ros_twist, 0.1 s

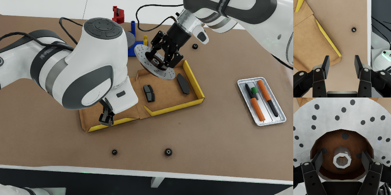R 484 -23 215, -37 56 -75, -88 -47 9, 73. L 264 104 223, -5 5 -100, -98 18 6, 50. Camera -9 7 837, 49 -1 -87, 4 -100 4

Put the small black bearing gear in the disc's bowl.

right_twist: {linear: {x: 0.008, y: -0.036, z: -0.038}, angular: {x: -0.43, y: -0.22, z: -0.04}}
right_gripper: {position: 0.087}
left_twist: {linear: {x: -0.096, y: -0.006, z: -0.103}, angular: {x: 0.02, y: -0.03, z: 0.40}}
left_gripper: {position: 0.050}
